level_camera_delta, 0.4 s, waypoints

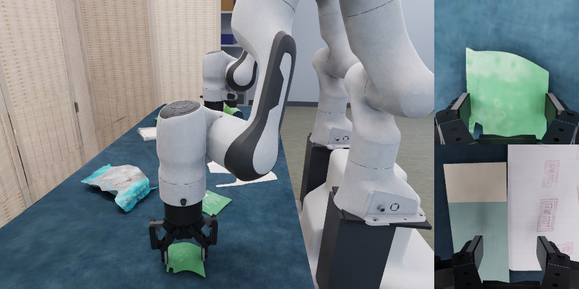R -13 417 1100, 0 100 -3, 21 -3 -98, 51. L -69 456 492, -2 100 2, 99 2 13, 67. Camera 469, 0 38 93, 100 0 0

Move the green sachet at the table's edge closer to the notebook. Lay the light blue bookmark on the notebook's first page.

R432513514504497500534 L500500500500500500484
